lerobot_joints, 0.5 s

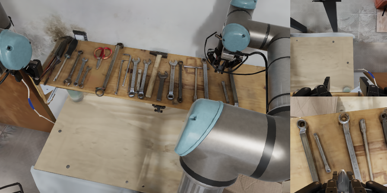R joints 83 -60 68 -98 -90 0, 711 -262 366, 1 0 -100, 12 99 0, 20. L joints 82 -102 100 -88 -90 -8, 419 380 480, 1 0 -100, 0 100 0, 60. Camera -7 -104 1085, 58 12 -80, 21 -98 0
{"right_j1.pos": 82.8, "right_j2.pos": -60.1, "right_j3.pos": 68.0, "right_j4.pos": -98.1, "right_j5.pos": -90.2, "right_j6.pos": -0.3, "right_grip.pos": 23, "left_j1.pos": 82.1, "left_j2.pos": -101.8, "left_j3.pos": 99.9, "left_j4.pos": -88.3, "left_j5.pos": -90.1, "left_j6.pos": -7.9, "left_grip.pos": 68}

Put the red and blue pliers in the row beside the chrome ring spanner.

{"right_j1.pos": 82.9, "right_j2.pos": -58.1, "right_j3.pos": 72.6, "right_j4.pos": -104.3, "right_j5.pos": -90.3, "right_j6.pos": -0.7, "right_grip.pos": 0, "left_j1.pos": 82.1, "left_j2.pos": -101.8, "left_j3.pos": 99.9, "left_j4.pos": -88.3, "left_j5.pos": -90.1, "left_j6.pos": -7.9, "left_grip.pos": 68}
